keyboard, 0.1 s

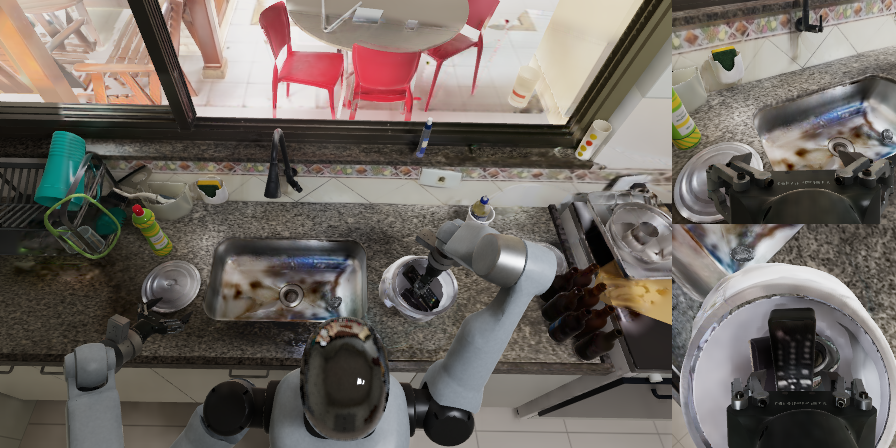R 294 1203 560, -11 99 -4, 69 10 72, 65. L -437 1105 463, 30 58 76, 92 3 -39, 102. Camera 1479, 1 83 56, 100 -2 0

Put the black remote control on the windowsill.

R> x3
